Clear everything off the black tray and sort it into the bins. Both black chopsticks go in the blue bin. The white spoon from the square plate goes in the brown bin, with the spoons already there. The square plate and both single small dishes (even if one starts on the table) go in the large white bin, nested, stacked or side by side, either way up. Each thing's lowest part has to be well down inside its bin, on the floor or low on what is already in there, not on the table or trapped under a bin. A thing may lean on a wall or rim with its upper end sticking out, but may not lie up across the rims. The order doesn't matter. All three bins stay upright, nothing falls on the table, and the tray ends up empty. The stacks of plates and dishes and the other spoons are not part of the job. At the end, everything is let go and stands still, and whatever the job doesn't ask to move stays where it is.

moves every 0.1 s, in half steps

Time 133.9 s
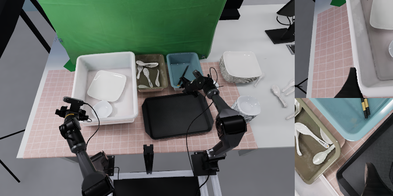C561 R551732388469587538563549440024 L402706341465566567588548498060

R582516518502518498500
R582516518500518498500
R582518518500518498500
R582520518500518498500
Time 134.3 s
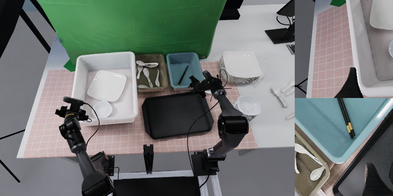C561 R565734390474587542557549433024 L402706341465566567588548498060

R584526516500518498500
R584528516498518500500
R584530516498518500500
R584530516498518500500
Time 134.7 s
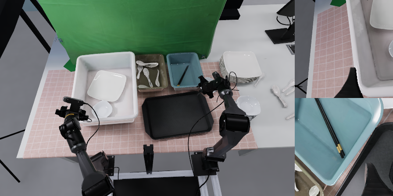C561 R579737392479587544549548428024 L402706341465566567588548498060

R582528516500518498500
R585528515500518498500
R584526516500518498500
R579526515498516498500
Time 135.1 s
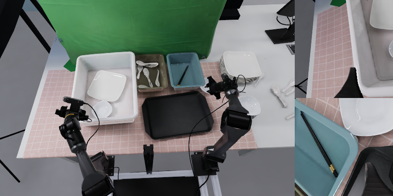C561 R593741394484588546542548423024 L402706341465566567588548498060

R557518513500512498500
R548514514500510498500
R542512512502508498500
R542512514502508500500
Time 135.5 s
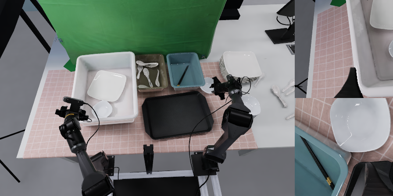C561 R600743395488588546538547420024 L402706341465566567588548498060

R536510513502506500500
R530508512500506500500
R524508511
R523508509500504498500
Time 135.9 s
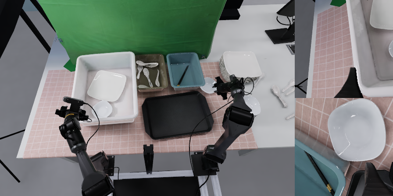C561 R605744396489588547535548419024 L402706341465566567588548498060

R517506507
R517506507500504498500
R519508508
R521508508
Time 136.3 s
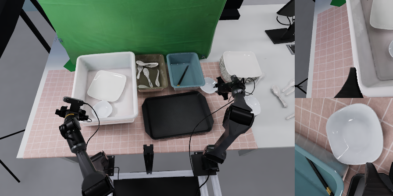C561 R607745396490588547534547419024 L402706341465566567588548498060

R515506507
R511504508
R507504507
R507504507
R505504507
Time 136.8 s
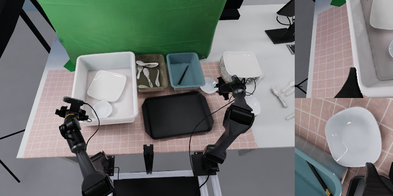C561 R608745396490588547534547419024 L402706341465566567588548498060

R505504507
R505502505
R504500503
hold
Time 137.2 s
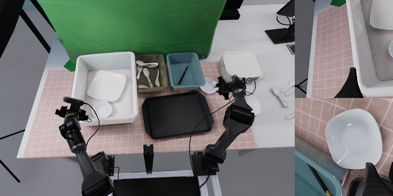C561 R608745396490588547534547419024 L402706341465566567588548498060

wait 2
R498526498
R499550496
R496574499
R491586504
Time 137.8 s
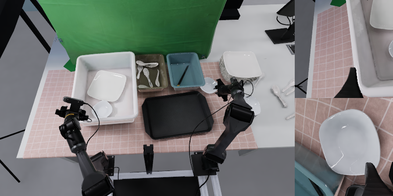C561 R609753397491587548534548419024 L402706341465566567588548498060

R490578508
R489560512
R487544516
R487534514
